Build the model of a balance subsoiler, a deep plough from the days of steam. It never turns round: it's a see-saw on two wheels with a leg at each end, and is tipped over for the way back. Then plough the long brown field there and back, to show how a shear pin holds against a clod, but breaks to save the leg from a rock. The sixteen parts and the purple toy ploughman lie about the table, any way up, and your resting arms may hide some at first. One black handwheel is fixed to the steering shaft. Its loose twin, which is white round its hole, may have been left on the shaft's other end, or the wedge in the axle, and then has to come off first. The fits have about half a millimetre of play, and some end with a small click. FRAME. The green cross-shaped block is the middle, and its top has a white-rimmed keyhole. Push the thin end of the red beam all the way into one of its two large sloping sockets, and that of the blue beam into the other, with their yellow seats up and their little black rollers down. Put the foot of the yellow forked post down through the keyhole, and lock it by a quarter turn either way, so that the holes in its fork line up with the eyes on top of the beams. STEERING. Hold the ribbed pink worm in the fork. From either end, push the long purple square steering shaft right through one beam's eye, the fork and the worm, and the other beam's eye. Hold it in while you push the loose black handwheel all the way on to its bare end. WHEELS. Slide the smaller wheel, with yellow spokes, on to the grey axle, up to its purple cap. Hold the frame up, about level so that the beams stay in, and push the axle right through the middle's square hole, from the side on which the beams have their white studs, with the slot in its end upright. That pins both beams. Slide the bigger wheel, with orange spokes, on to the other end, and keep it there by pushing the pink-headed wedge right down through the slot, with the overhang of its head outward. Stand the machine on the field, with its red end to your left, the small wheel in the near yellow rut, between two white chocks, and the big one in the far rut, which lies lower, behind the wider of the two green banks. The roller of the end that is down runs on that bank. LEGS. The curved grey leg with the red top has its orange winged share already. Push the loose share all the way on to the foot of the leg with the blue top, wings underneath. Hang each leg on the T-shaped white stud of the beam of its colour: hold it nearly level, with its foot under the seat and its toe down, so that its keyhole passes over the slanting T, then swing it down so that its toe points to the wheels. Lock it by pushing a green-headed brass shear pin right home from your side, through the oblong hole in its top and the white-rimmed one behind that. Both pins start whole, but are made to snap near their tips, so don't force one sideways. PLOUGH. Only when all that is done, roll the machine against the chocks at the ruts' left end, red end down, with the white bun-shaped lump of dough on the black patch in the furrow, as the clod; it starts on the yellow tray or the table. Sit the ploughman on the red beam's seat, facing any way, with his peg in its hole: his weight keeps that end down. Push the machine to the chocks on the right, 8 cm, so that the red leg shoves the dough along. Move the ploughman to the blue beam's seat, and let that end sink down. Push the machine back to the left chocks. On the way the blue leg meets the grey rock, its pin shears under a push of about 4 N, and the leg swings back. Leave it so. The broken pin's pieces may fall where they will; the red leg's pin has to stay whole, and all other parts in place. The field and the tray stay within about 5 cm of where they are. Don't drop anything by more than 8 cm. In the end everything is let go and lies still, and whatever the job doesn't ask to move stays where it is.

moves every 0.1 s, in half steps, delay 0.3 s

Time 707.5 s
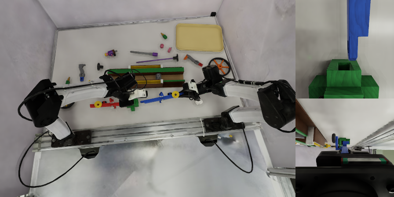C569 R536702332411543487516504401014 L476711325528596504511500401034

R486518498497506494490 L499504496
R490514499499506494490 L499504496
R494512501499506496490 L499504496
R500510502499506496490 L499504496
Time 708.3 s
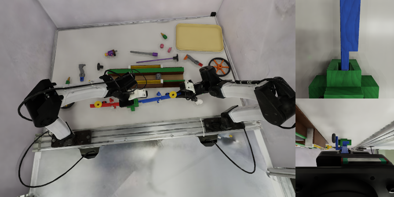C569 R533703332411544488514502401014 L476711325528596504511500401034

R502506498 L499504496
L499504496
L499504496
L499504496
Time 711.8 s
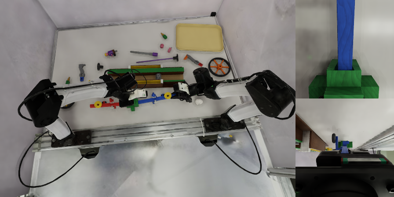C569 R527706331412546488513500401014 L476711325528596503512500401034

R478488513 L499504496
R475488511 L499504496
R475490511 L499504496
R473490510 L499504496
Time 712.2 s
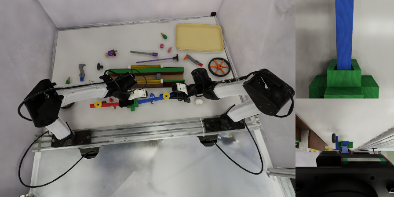C569 R525707331412546489513500401014 L476711325528596503511500401034

R473490510 L499504496
R475488511 L499504496
R479486511 L504500497500500498490
R485486510 L508494499501502496490
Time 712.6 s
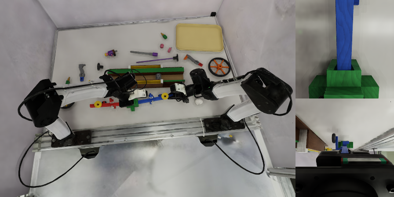C569 R523707331412546489513501401014 L476711325528596503511500401034

R485484510503498506490 L512490500501502494490
R485484510503498506490 L516486502503502492490
R485482508503498506490 L521482503503502490490
R485480508503496508490 L525478505504504487490
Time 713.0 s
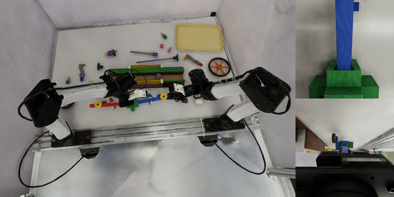C569 R522707331412546489513500401014 L476711325528596503511500401034

R485480508503496508490 L527474506506504487490
R485478506503496508490 L531470508506504485490
R485478506503496508490 L536466509508506483490
R482476504503494510490 L540462511508506481490
R482476504503494510490 L544456512509506479490
R482476504503494510490 L548454514509506477490
R482474504505494509490 L554450515511508474490
R480474503505494509490 L559446516510508472490
R480472503506492511490 L563444518512508470490
R480472503506492511490 L567440517512508468490
R480474503505494509490 L563446518512508470490
R482478502505494509490 L561452516510506470490
R484482502503494508490 L556456515510506472490
R486484502503496508490 L554462513509506475490
R488488502503496506490 L552468513509504477490
R490490499503496504490 L548472512507504477490
R490494499 L546476510507504479490
R490492499 L546476510507504479490
R490492499 L546476510507504479490
R492494499 L542478509506504481490
R492496499 L535482507506502483490
R494496501503498504490 L531484506504502485490
R494496501 L527488504504502487490
R494496501502498502490 L521490503503502490490
R496498501 L516494502503502492490
R496498501500500500490 L512496500501500496490
R496500501 L506500499
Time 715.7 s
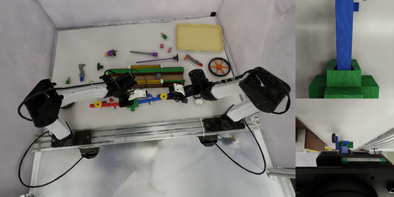C569 R522707331412546489513501401014 L476711325528596503511500401034

R498500502 L502502498500500500490
L499504496
L499504496
L499504496
L499504496
L499504496
L499504496
L499504496
L499504496
L499504496
R496494497502496502523 L511492505501502496523
R495486493507494505523 L522478511505504493523
R497494496504496501521 L511490507503502496522
R503502504500502500500 L499496506504498499500
R505502505 L502464516509498495500
R505502505 L507432523513500492500
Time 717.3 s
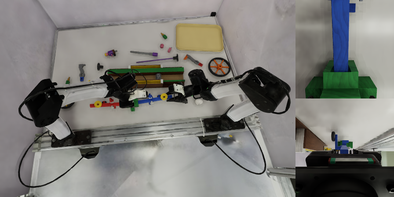C569 R521707330412545488513501401035 L476711324528596501510499401055

R504504503 L491412538512496496500
R506504503 L473396552511492505500
R506506503 L437388585510480515500
R506506503 L399394608508470527500
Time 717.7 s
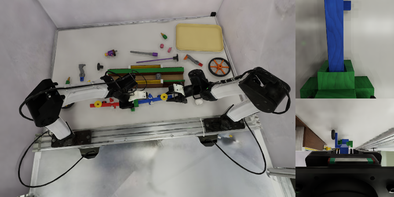C569 R521707330411545489514502401035 L476712323527596500509498400056

R506506503 L362410615505462540500
R506506503 L341426608500462548500
R506506501 L324458590493464555500
R504506499 L313476578488464558500
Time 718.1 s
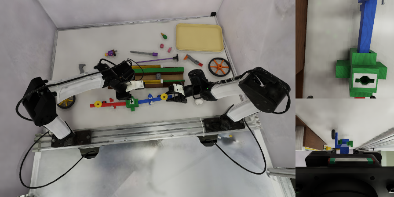C569 R521707330411545489514502401035 L471699334524597503517499402056

R504504499 L305496562484466559496
L304504555481468557500
L310520540481472553500
L316532527478474549500
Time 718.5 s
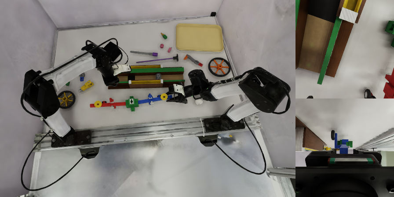C569 R521707330411545489514502401035 L449695349504600502537500407055

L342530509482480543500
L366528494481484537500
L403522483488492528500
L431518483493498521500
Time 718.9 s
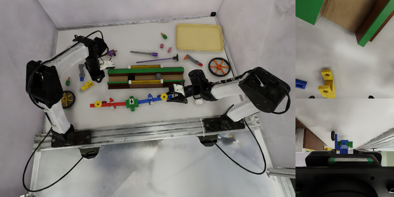C569 R521707330412545489513501401035 L425702356485598488552498415053

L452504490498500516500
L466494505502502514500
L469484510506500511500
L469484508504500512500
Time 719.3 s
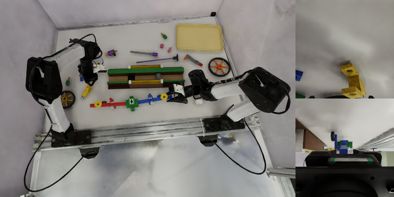C569 R521707330412545488513501401035 L413709352477595478557495418053

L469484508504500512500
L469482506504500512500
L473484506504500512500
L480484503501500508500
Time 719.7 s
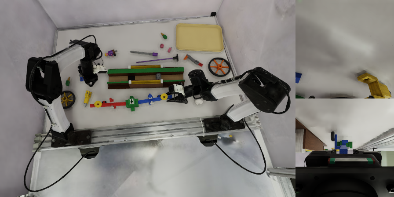C569 R521707330412545488513501401035 L413709353477595479557496418053

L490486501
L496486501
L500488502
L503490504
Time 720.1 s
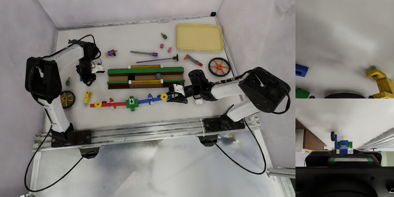C569 R521707330412545488513501401035 L410709354473594480557499418053

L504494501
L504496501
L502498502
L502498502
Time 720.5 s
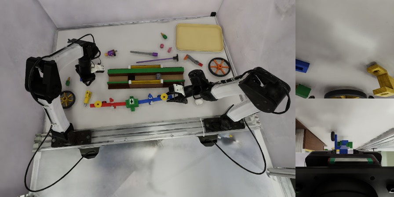C569 R521707330412546489513501401035 L409708354472594479557499418053

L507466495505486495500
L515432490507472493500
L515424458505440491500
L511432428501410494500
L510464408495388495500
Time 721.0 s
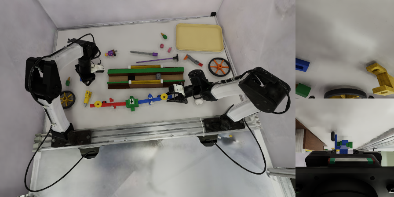C569 R521707330412546489513501401035 L409706354472594479558499418053

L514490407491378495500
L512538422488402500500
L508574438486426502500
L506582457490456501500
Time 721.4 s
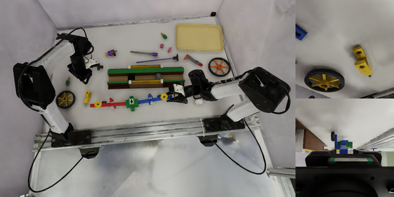C569 R521707330412546489513501401035 L410695348483596477583501444053

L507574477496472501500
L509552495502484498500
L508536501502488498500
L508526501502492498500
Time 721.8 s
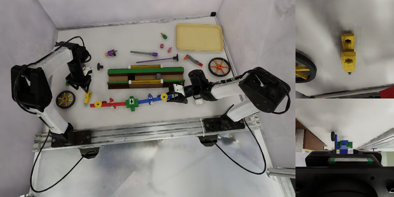C569 R521707330412546489513501401035 L410702337491594466596500473053

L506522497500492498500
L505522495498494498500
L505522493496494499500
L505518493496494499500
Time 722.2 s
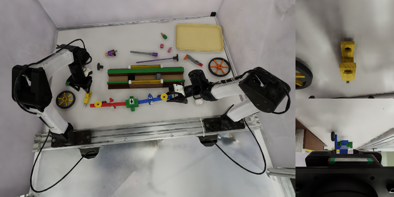C569 R521707330412546489513501401035 L410704338492594468597501477053

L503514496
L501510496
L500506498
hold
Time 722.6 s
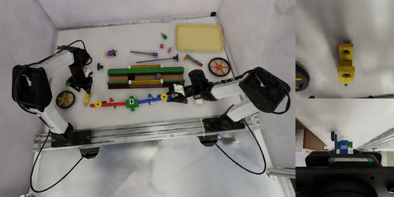C569 R521707330412545489513501401035 L411706337493594468598500479053

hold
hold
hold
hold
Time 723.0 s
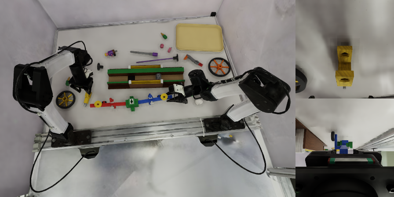C569 R521707330412545489513501401035 L411707337494594467598499480053

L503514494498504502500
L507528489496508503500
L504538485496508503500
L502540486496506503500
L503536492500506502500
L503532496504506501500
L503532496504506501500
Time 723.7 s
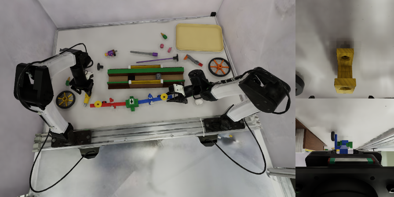C569 R521707330412545489513501401035 L411711335493593464598499480053

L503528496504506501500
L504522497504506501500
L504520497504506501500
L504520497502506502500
